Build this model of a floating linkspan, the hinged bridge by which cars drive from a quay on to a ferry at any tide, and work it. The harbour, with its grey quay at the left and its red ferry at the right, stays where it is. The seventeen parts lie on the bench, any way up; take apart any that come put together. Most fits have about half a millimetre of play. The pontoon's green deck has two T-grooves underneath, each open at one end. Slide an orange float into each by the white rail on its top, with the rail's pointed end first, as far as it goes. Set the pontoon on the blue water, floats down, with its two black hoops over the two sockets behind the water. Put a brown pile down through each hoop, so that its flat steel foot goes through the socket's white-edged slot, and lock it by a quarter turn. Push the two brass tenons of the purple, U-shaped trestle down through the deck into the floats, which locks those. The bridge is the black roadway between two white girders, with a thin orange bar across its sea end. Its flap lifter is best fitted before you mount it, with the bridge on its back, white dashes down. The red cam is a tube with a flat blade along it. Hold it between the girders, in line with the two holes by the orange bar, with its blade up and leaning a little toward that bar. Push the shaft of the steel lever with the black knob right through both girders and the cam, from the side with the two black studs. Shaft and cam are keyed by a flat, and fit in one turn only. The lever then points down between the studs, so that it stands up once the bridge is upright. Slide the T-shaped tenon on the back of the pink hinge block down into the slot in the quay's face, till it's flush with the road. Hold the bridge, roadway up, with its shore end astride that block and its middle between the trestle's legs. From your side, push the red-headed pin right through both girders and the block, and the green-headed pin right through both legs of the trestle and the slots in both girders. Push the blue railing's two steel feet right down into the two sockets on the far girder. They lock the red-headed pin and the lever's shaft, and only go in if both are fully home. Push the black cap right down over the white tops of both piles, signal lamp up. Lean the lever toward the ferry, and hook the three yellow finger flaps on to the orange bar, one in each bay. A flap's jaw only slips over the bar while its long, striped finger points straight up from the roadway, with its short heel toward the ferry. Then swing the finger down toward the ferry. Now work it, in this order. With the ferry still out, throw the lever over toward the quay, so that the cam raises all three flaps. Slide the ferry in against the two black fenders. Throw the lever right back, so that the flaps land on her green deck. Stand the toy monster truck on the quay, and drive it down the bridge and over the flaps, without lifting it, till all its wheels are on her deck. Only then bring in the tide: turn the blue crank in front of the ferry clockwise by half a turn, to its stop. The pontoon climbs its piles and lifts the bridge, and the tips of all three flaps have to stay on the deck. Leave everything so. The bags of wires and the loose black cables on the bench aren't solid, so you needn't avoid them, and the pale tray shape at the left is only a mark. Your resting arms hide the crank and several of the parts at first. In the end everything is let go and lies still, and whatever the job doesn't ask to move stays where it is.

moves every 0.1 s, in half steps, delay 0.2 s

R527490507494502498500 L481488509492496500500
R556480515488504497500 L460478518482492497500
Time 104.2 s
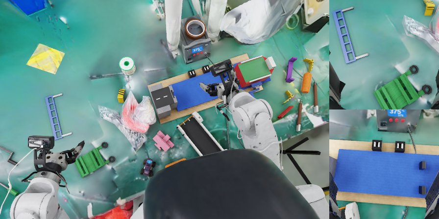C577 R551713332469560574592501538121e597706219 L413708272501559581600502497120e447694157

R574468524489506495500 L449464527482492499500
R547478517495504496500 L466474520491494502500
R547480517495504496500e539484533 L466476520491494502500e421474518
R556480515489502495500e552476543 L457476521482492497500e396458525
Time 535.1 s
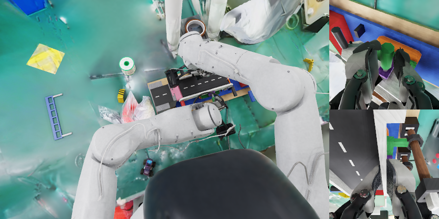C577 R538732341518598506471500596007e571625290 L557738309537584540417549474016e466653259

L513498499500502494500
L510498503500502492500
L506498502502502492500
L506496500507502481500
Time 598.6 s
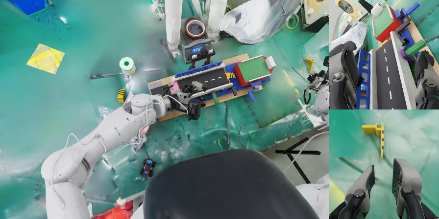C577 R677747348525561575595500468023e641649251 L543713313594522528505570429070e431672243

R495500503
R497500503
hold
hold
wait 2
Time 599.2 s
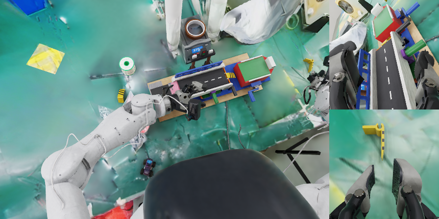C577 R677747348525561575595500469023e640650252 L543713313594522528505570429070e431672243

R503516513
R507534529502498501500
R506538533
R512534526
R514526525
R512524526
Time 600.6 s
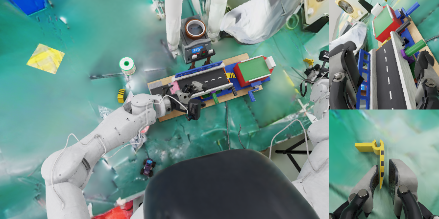C577 R680757359524560576595501469004e625669263 L543713313594522528505570429070e431672243

R499504498
hold
R496488493
R492472490
R492460490
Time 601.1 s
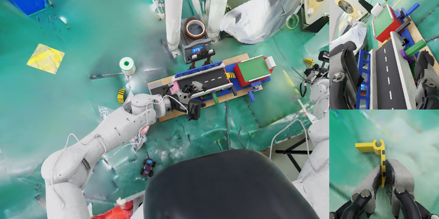C577 R679757358525560576595500469004e627666262 L543713313594522528505570429070e431672243

R495452495
R497468497
R499484504
R501494504
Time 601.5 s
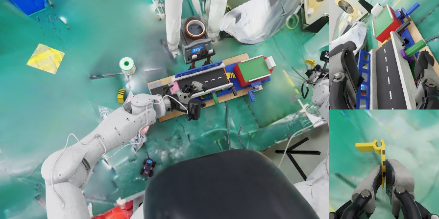C577 R678751356524561575595501469004e634656260 L543713313594522528505570429070e431672243

R503494503
R503494503
R503494503
R503496503
hold
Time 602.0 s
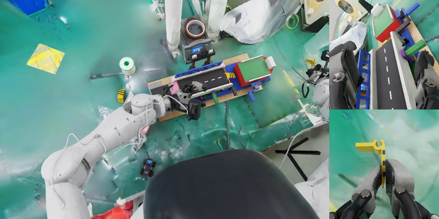C577 R678750356524561576595501469004e634655259 L543713313594522528505570429070e431672243

hold
hold
hold
R474472497499510512497
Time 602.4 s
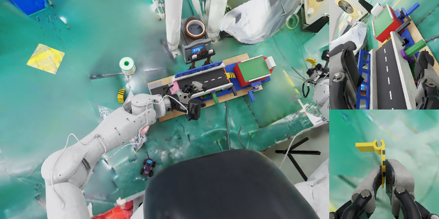C577 R678750356524560576595501469004e636653258 L543713313594522528505570429070e431672243

R447444496498522524497
R437432503502526532497
R438440508504526532497
R447452504502526530497
R448454502500524529497
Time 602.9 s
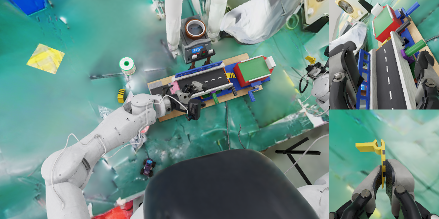C577 R669741355527566570586516452004e641646252 L543713313594522528505570429070e431672243

R448456502500524531497
R449454503500526531497
R442450501500526529497
R431446502501524527497
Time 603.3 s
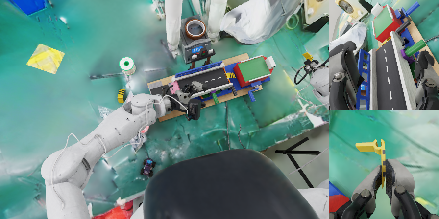C577 R660733354525573564570531436004e644643247 L543713313594522528505570429070e431672243

R427448503502524530497
R427450501502524530497
R440458500501524527497
R448466502501524527497
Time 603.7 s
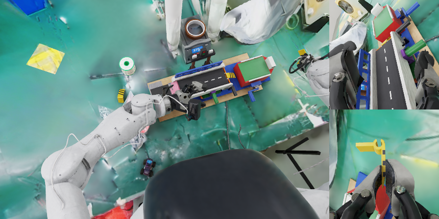C577 R647724353522578559549543424004e645641245 L543713313594522528505570429070e431672243

R452472501499526527497
R450474501498526529497
R449472503501524527497
R452474501501524527497
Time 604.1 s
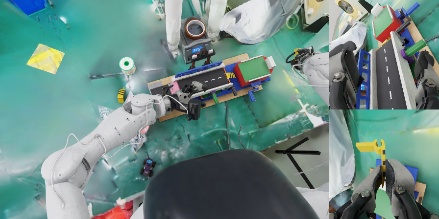C577 R638719352517583554523550416004e645641245 L543713313594522528505570429070e431672243

R440476500501524527497
R434474500501524527497
R428476499500524529497
R430478499501524527497
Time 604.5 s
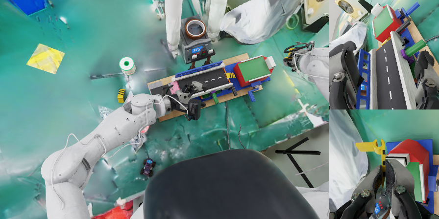C577 R629716351511585551500551414004e644640246 L543713313594522528505570429070e431672243

R438484500499524527497
R446488500499524527497
R452490499499524527497
R453492497499524527497
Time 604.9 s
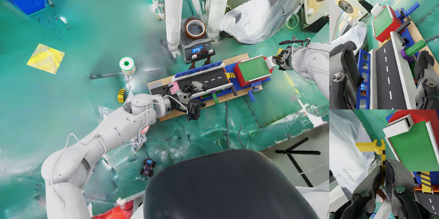C577 R616713350503587549473548416004e643640248 L543713313594522528505570429070e431672243

R451494499501524527497
R451498497498524529497e498512501
R441502494498524529497e496514505
R435508495499526527497
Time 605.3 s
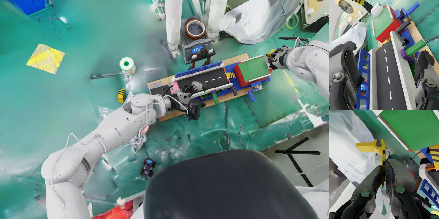C577 R606711350494587548446538425004e643640250 L543713313594522528505570429070e431672243

R428512491497524526497
R429512493498522529497
R439512496498524529497
R448514494499524527497
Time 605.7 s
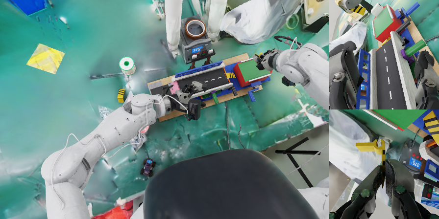C577 R593713349486586549426524437004e642642251 L543713313594522528505570429070e431672243

R449512496499524527497
R452514495498524529497
R452516495499524527497
R452520495497524526497
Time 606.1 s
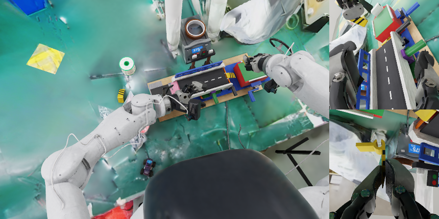C577 R584715349479583552414509450004e641644252 L543713313594522528505570429070e431672243

R452522493498518522497
R459528491499516520497e491558494
R466532487496512514497
R473522493497508510497
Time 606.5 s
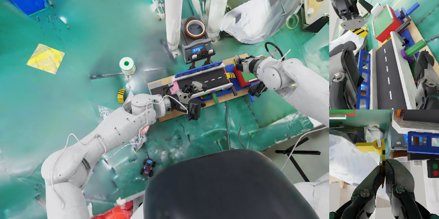C577 R574719348474579555406492466004e640651253 L543713313594522528505570429070e431672243

R480510497500504506497
R490510497
R494512498
R494512498e494528492
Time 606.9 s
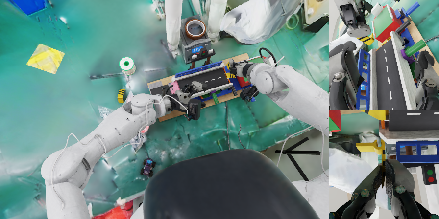C577 R571723347473579555405488470004e638657252 L543713313594522528505570429070e431672243

R496514499e494534490
R497518497499502504497
R499516498
R500506500
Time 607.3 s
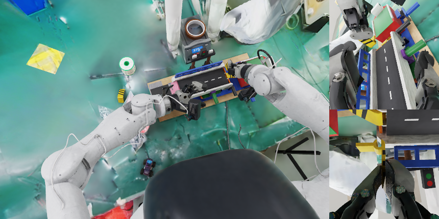C577 R570726347472578555405488470004e638660251 L543713313594522528505570429070e431672243

Re497512495
Re497510495
hold
hold
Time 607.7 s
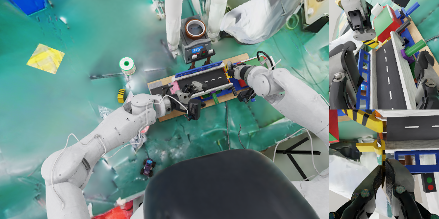C577 R570726347472578556405487470004e637662251 L543713313594522528505570429070e431672243

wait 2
R498504501501498498497
R496508501499494496497
R498508501
R499504504e491524494
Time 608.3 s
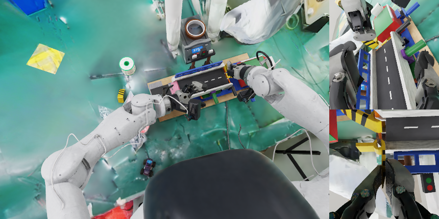C577 R570727347472579555406488468004e637663251 L543713313594522528505570429070e431672243

R499504504e492528492
R498506501
R500506500
hold
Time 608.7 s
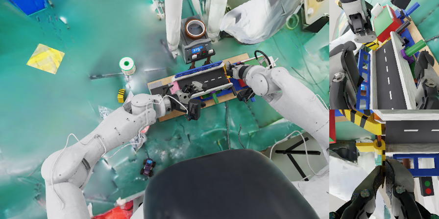C577 R569728347472579554406489468004e636666251 L543713313594522528505570429070e431672243

R502504501
R502506501
R500510500e492524490
R500514500e489530487
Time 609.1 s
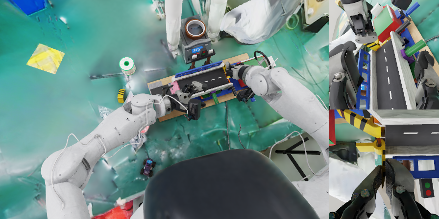C577 R569729347472579554406489468004e635667250 L543713313594522528505570429070e431672243

R501510498
R502504499
hold
hold
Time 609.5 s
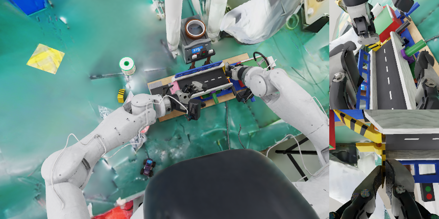C577 R569730347472579555406489468004e634670249 L543713313594522528505570429070e431672243

R500504500
R500508500
R500510500
R500510500
R500508500e494518492
R500504500e494516492
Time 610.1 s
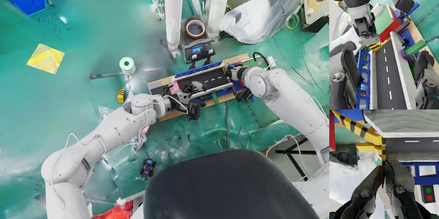C577 R569731347472579555406488468004e633671249 L543713313594522528505570429070e431672243

hold
hold
hold
R504500501496500515497
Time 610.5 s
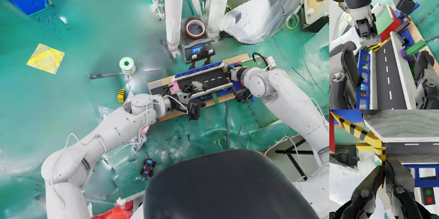C577 R569732347472579554406489468004e633673248 L543713313594522528505570429070e431672243

R508500502492500531497
R512502503488500536497
R512502503488500536497e484538477
R510502503488502536497e473552478
R508504502488504538497
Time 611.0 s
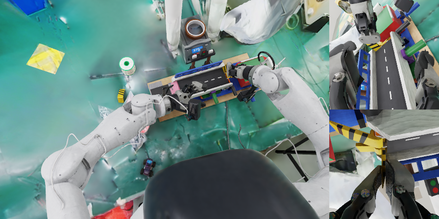C577 R571732348453574548412465468004e633675246 L543713313594522528505570429070e431672243

R510504503488502538497
R509504505488500538497e445562495
R507504504488502538497e431566502
R507504506488504538497
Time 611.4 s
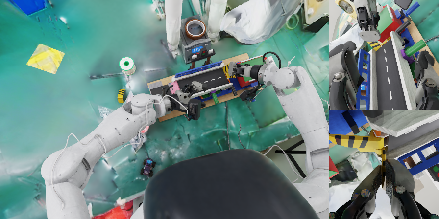C577 R572732348437565543422444472004e627682244 L543713313594522528505570429070e431672243

R507504506489502539497
R507504506489502541497e427532532
R503502505491502525497e451520522
R498500506497502510497
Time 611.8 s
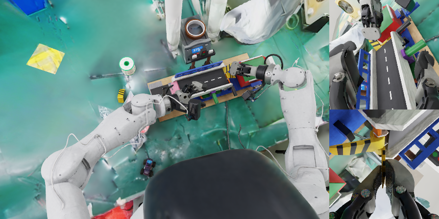C577 R574733348420548537443421479004e615692246 L543713313594522528505570429070e431672243

hold
hold
hold
R498500499500500500515
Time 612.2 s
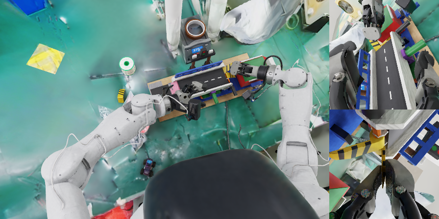C577 R574734349419545537446418480004e610694249 L543713313594522528505570429070e431672243

R498500499500500500515
R500500500500500500511
hold
hold
hold
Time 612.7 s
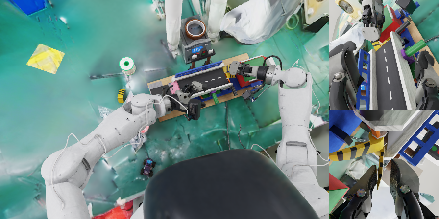C577 R573734349419545537446418480017e610694248 L543713313594522528505570429070e430671243

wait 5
R509494496 L472486503506506510500
R519488491 L447472504509512521500
R519490493 L450470507509510519500
R531484486e486512492 L458476503511512522494
R543472479e486512490 L452482499511516528494
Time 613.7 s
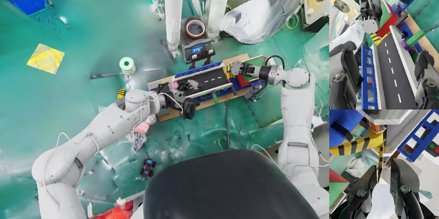C577 R576732348419545537446418480017e611694248 L535709314592530524494573432070e425665244

R541448486 L440476508512516530493
R534438489 L436478507512514530500
R521454491 L458486503509510519500
R509482496e492504500 L454490502509510519495
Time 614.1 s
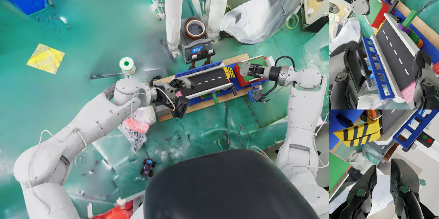C577 R583723344419545537446418481017e610695246 L524706314587547517472574439063e420655245

Re485508502 L440494500510514525495
R498498501 L448492509507508519500e485474496
L455496506509510521500e490478499
L450502501509514527500
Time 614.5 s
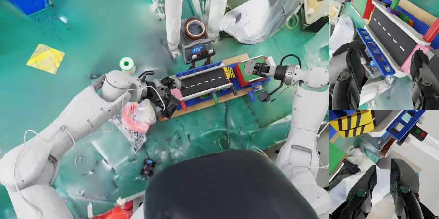C577 R585721344419545537446418481017e610695246 L514704315580558514457573447058e416647246

L440500506512514530494
L438506508512516532494
L432514504510516530492
L428518507511514528495
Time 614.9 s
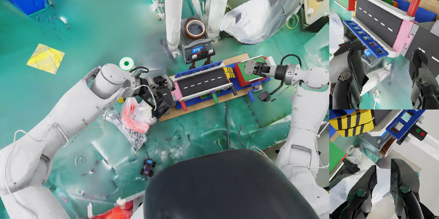C577 R585721344419545537446418480017e610695246 L503706315568572511437565458053e415641246

L443516505509508521500
L448518507509510521500
L445524504511516528500
L441530505512516532495
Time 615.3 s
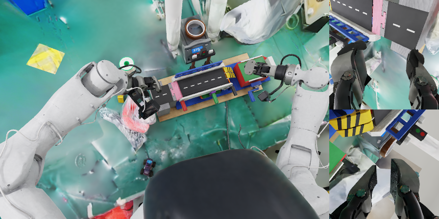C577 R585721344419545537446418480017e610695246 L491710316556582511424556468049e414635246

L445530504512516532495
L446536502509514527500
L444542501508514523500
L444542501507512521500e497508497
